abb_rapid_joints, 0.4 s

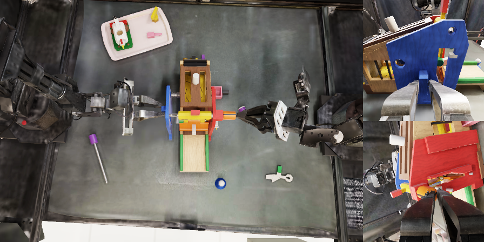R joints 28 -17 56 -87 40 -155, -23 -114 166, 31 81 -50, -19 -46 -87, 0. L joints -4 11 71 -9 -68 2, 3 97 86, 5 -97 -24, -100 -5 -1, 14. Camera -225 26 863, 25 2 -97, 5 -100 0
T_ROB_R: MoveAbsJ [27.8,-17.3,55.6,-86.8,40.1,-154.6], vmax, fine, tool0;
T_ROB_R: g_MoveTo 0.0;
T_ROB_L: MoveAbsJ [-4.1,11.2,70.7,-8.6,-68.4,1.7], vmax, fine, tool0;
T_ROB_L: g_MoveTo 13.8;

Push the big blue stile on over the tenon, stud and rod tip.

T_ROB_L: MoveAbsJ [-3.7,11.8,69.3,-8.1,-67.4,2.2], vmax, fine, tool0;
T_ROB_L: g_MoveTo 0.0;
